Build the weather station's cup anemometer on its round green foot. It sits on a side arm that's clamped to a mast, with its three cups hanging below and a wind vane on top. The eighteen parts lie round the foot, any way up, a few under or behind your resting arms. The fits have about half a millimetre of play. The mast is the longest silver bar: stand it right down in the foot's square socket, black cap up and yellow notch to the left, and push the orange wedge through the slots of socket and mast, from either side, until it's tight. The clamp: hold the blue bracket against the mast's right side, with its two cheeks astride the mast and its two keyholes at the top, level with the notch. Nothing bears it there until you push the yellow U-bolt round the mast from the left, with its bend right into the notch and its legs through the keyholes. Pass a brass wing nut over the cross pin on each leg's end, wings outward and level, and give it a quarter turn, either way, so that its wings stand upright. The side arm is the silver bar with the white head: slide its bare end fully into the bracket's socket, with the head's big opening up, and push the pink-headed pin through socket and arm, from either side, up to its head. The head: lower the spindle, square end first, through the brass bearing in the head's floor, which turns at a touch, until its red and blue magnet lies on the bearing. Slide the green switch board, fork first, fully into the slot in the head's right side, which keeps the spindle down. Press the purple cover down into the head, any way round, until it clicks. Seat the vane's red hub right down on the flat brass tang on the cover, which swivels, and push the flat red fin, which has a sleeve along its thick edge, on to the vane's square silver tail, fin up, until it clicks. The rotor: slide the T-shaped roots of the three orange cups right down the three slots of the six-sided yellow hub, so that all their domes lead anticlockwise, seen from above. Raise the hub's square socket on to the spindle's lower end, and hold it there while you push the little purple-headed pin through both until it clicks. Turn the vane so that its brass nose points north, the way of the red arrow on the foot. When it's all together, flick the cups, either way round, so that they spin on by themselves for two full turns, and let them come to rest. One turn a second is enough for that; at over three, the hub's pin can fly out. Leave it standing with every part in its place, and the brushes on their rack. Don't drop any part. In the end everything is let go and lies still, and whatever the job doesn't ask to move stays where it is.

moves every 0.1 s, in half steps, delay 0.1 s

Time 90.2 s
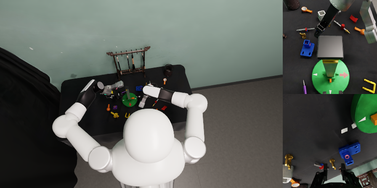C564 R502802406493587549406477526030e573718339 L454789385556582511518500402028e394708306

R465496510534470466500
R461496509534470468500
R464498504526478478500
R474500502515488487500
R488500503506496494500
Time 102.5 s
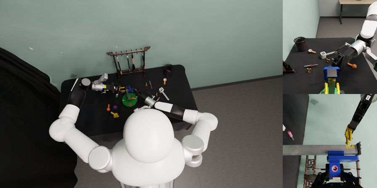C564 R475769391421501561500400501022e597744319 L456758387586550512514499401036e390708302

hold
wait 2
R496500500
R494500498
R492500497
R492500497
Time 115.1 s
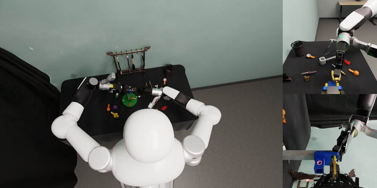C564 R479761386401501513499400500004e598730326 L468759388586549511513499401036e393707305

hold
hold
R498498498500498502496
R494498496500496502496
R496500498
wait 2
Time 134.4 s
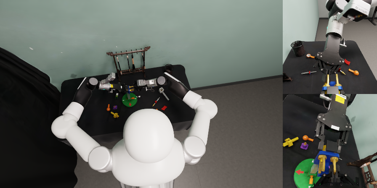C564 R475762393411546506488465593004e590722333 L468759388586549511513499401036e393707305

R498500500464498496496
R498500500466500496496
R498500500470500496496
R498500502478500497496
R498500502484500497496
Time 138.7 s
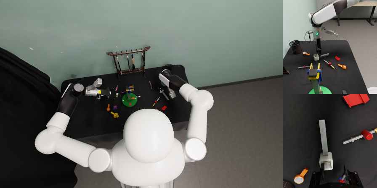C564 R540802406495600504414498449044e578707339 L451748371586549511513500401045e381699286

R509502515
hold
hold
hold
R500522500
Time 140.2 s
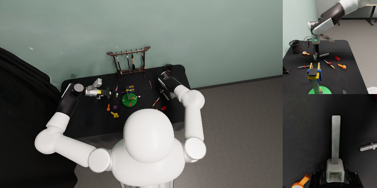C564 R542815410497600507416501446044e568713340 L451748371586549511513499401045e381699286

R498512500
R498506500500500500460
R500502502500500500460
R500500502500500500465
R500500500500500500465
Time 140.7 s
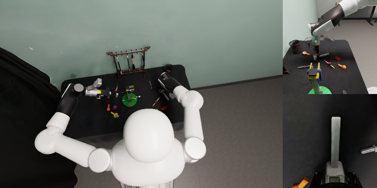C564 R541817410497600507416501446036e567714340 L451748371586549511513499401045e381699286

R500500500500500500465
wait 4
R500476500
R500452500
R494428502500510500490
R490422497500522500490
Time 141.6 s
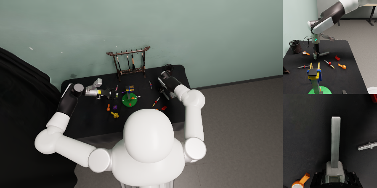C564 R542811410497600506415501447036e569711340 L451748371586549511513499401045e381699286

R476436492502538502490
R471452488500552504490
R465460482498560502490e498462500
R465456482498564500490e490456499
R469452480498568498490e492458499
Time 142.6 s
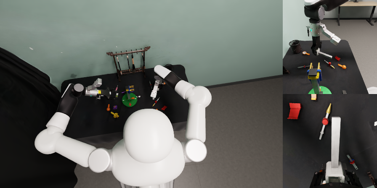C564 R528789403501600505408499539036e571697339 L451748371586549511513499401045e381699286

R463460485500554500490
R463460483500554502490e476466496
R463460483498554502490e474462496
R471460490500554498490
R469462488500556500490
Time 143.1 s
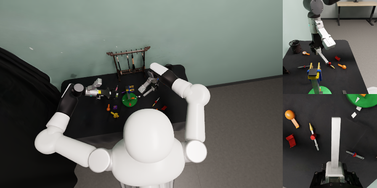C564 R519780399502600502440500580036e567691339 L451748371586549511513499401045e381699286

R467460486500556502490
R465464484498548502490
R467468486498544500490e472474494
R470478492500528500490e470478494
R476486500502510498490
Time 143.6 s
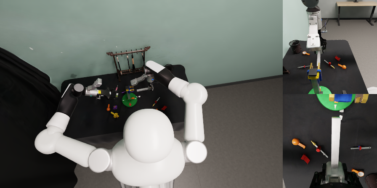C564 R512772394502600499482501598036e562687338 L451748371586549511513499401045e381699286

R486494499
R494498498
hold
hold
R492500497502502502490
R486502495
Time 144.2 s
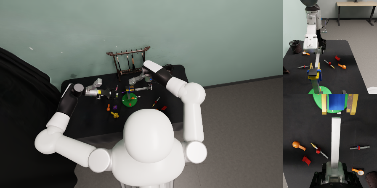C564 R509771394502600500485500599036e559685338 L451748371586549511513499401045e381699286

R490500495502500502490
R496500498
hold
hold
hold
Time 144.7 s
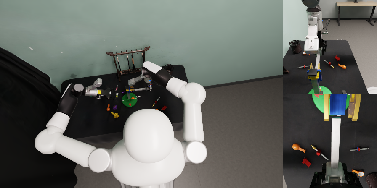C564 R508772394501600501485499599036e559685338 L451748371586549511513499401045e381699286

R496496502
R494496502502502502490
R496498502
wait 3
R500500498
R500500498498498500490
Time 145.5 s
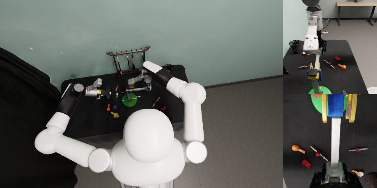C564 R507771394500600502486498599036e560685338 L451748371586549511513499401045e381699286

hold
hold
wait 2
R500502498
R500502498500500498490
hold
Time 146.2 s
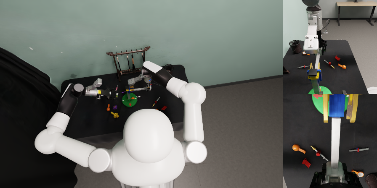C564 R507771394501600501485499599036e559685338 L451748371586549511513499401045e381699286

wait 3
R498502500
R494502500
R492500499
R492500501
R492500499
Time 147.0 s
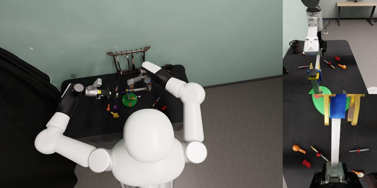C564 R506772394501600501485499599036e558685338 L451748371586549511513499401045e381699286

R492500499
R494500500
R494498500
R496498500
R496500500
R496500500
R496500500
R496498500
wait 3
R502498500
R510498501
R514496503
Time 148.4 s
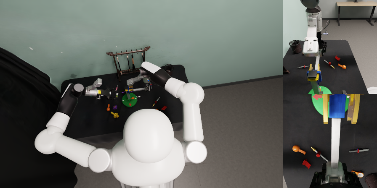C564 R505772394501600501485499599036e558686338 L451748371586549511513499401045e381699286

R514496503
R512498503
R510500503
R508500503
R508500503
R508502503
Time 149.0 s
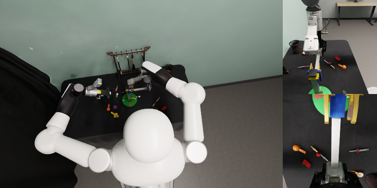C564 R506771394501600501485499599036e559685338 L451748371586549511513499401045e381699286

R506502500
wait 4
R498500500
R494500500
R490500499
R488500499
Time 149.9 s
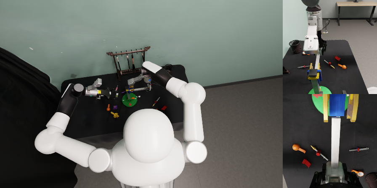C564 R507771394501600502485499599036e559685338 L451748371586549511513499401045e381699286

R488500499
R488500499500500498490
R492500497e486494497
R494502498
hold
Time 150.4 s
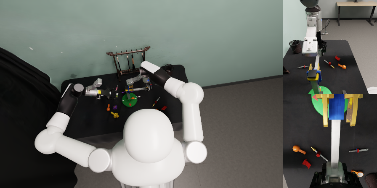C564 R505771394502600502486499599036e556685337 L451748371586549511513499401045e381699286

hold
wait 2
R494500500
R492498499500498498490
R490498499
R492498501498500498490
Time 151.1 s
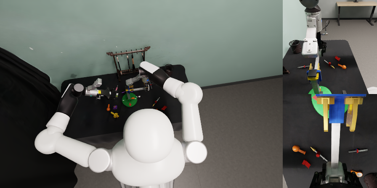C564 R504771394503600502485499599036e555685337 L451748371586549511513499401045e381699286

R498498504
hold
hold
hold
R498500502
R496500502
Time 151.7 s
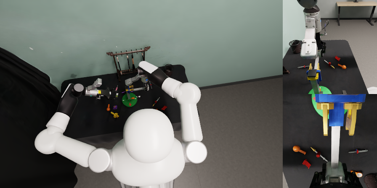C564 R503771394504600501485500599036e553686337 L451748371586549511513499401045e381699286

R494502502
R492502501
R494502502
hold
hold
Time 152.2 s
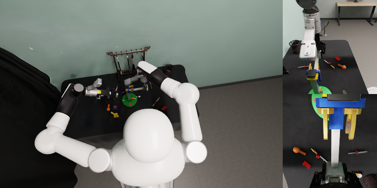C564 R502771394504600501485500599036e551686337 L451748371586549511513499401045e381699286

hold
R498500500
R494500500
R490500499498500498490
R490498499
R490498501
R492500499500502498490
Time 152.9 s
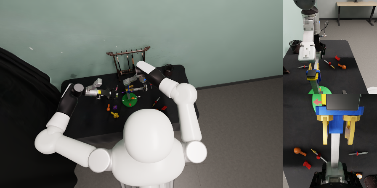C564 R500771394505600500485501599036e549687337 L451748371586549511513499401045e381699286

R496500500
hold
hold
hold
R498500502
R494500502
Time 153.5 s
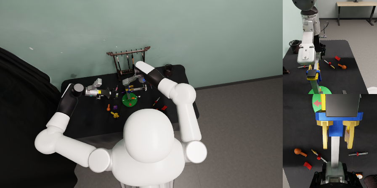C564 R499771394505600500485501599036e547687337 L451748371586549511513499401045e381699286

R492498501
R492498499500500498490
R494498500
R496500502
hold
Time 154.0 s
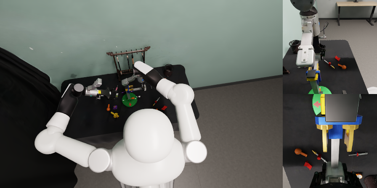C564 R498771393506600500486501599036e545688336 L451748371586549511513499401045e381699286

hold
hold
hold
R498500500502500500514 L493516514496488504476
R498500500502500500509 L488534525493478508476
R502482500500500500508 L481558537489466513484
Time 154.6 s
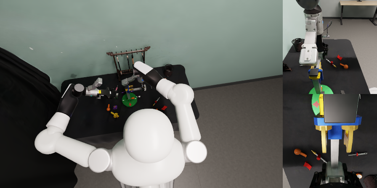C564 R497771394507600501486500599040e545688336 L450750373585551516519498402031e381699286

R506468496 L477576547485456515500
R512446503 L475584548483452517500
R516436501498502502500 L475584546483452517500
R508446497499506522500 L481582547483454517500
R504458496502508536500 L483582547483454515500
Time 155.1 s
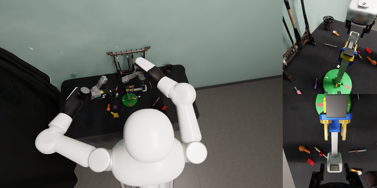C564 R498761393502600499487502599044e548682335 L443769387564565540558493419021e382701288

R499470484497510550500e638492507 L483584547483454515500
R491476481496512556500e642514504 L481584547483452517500
R490480477494512560500 L481584549483452517500
R492480477494510558500 L485584549483454517500
R490476473495508542500 L485580545483458515500
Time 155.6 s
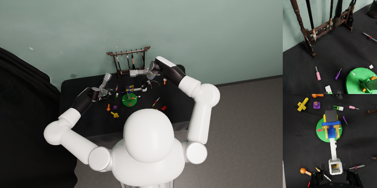C564 R496753391457590500496498600044e576681334 L436789401531579552589495455021e388705298

R488472467496504526500 L487574541485460513500
R490480475497500512500 L490552529489472511500
R499494490 L499536516493484508500
R498500494 L497516508498492502500
R498500494 L502508500
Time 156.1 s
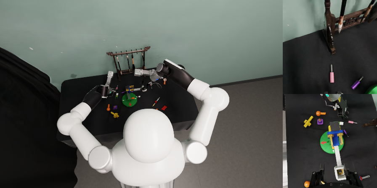C564 R494750387443582500500500600044e588684332 L433802409510586550598501480021e398712310

R498500496
hold
hold
L501518510
L503534518
L507544520
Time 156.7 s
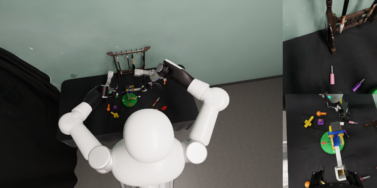C564 R494749387443582500499500600044e588684332 L433804410510586550598500481021e400713311

L507542519
L505536516498498502500
L503524508
L506520506
L502518506
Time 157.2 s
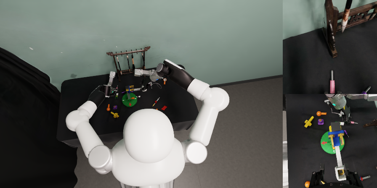C564 R494750387443582499499500600044e588684332 L434812415509586549598500481021e407718316

L502518506
L502512504
L502512504
L502514506
L502516506
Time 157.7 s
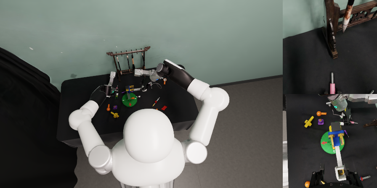C564 R494750387443582499499500600044e588684332 L435815416509586549598500482021e410720317

L502514504
L500508502500502500478
L500504500500502500478
L498502500500500500489
L500502500500500500490
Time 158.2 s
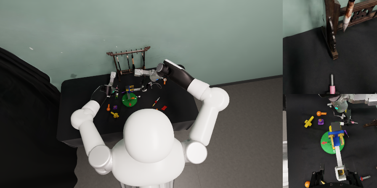C564 R494750387443582499499500600044e588684332 L435817417510586549598500481011e412721318

L500502500500500500489
L500500498
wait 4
L498478496
L497456492
L502438474500498494490
